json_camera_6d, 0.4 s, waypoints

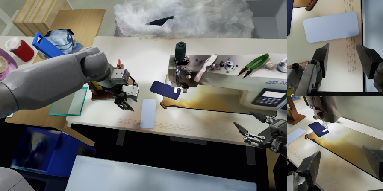R 347 80 667, -39 -45 80, 83 -55 9, 69. L -41 43 823, 41 48 78, -26 88 -40, 43. Camera 870, -16 -44 -88
{"right": {"position": [0.347, 0.080, 0.667], "rotation": [-0.398, -0.704, -0.588, 0.832, -0.547, 0.091], "gripper": 0.069}, "left": {"position": [-0.041, 0.043, 0.823], "rotation": [0.876, 0.036, -0.481, -0.258, 0.878, -0.403], "gripper": 0.043}}

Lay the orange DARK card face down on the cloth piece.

{"right": {"position": [0.301, 0.096, 0.686], "rotation": [-0.498, -0.683, -0.534, 0.729, -0.663, 0.168], "gripper": 0.060}, "left": {"position": [-0.079, 0.008, 0.787], "rotation": [0.914, 0.014, -0.405, -0.198, 0.887, -0.416], "gripper": 0.044}}
